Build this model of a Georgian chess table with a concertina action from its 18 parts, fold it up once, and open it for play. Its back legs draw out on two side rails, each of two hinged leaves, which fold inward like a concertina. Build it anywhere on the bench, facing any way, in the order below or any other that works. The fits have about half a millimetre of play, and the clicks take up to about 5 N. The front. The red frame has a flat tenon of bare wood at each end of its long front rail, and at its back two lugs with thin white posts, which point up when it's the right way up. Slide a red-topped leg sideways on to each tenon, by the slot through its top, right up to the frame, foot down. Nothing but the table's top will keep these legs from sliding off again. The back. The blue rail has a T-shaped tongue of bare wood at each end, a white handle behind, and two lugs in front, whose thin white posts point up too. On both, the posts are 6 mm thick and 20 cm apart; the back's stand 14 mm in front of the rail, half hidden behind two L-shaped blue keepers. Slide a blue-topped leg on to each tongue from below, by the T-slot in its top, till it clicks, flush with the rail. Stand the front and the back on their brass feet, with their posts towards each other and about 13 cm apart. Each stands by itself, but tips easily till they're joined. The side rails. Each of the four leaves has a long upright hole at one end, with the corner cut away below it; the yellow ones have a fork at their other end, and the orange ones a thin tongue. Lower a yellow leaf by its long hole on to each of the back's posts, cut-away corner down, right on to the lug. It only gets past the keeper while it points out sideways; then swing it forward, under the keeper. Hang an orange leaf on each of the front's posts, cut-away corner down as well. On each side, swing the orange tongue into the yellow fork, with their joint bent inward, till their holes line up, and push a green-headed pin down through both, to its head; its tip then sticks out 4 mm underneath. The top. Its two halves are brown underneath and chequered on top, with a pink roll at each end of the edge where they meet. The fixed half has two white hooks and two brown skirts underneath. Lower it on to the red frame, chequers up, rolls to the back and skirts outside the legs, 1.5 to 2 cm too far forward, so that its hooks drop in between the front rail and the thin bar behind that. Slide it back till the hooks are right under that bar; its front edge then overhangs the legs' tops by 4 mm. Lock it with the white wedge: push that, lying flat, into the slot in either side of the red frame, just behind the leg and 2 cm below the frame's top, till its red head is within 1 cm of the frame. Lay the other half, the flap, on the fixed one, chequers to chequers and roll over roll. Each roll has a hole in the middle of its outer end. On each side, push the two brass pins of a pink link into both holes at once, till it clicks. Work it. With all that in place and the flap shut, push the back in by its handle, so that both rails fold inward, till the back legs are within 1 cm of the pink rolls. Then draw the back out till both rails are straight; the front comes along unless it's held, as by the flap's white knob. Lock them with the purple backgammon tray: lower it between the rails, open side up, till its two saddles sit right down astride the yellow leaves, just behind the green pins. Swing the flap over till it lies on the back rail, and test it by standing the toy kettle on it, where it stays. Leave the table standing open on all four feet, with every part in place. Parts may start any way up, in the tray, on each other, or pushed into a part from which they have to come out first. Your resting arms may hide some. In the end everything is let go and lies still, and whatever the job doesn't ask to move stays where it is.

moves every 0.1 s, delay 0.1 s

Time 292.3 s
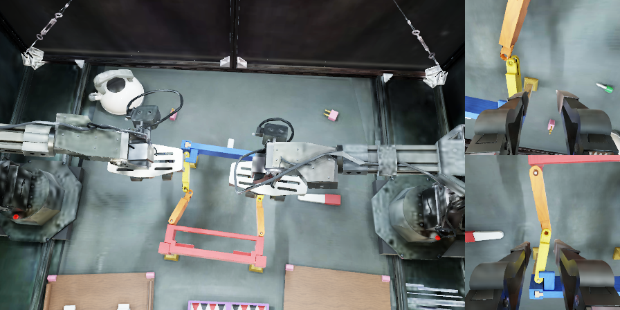C569 R522694302502600500401502516025 L464696315514598513401514498033

R495492500 L476516519494478499500
R495492500 L476517519494477499500
R495493500 L476519517494477500500
R496494500 L476521516494478501500
R498497501 L475522514494478502500
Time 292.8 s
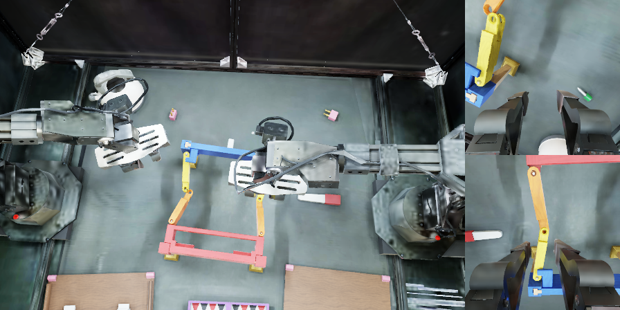C569 R521693302500600500401500516025 L456701324513599509408516464033

L475523513494477502500
L474524512494477502500
L474523510494478502500
L473523508494478502500
L481517504496485502500
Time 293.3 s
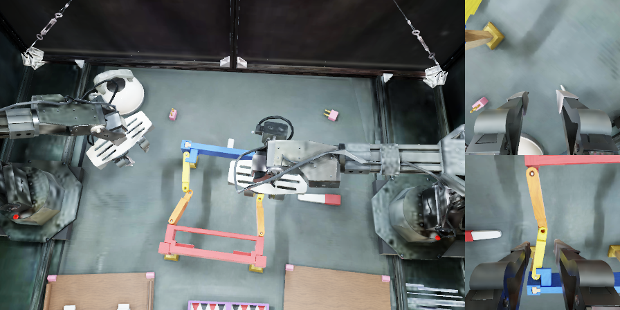C569 R521692302500600500401500516025 L447709330510599506426512434033

L481516503496486502500
L482515502496486502500
L481516503495486502500
L486512501496491502500
L488511500497492502500
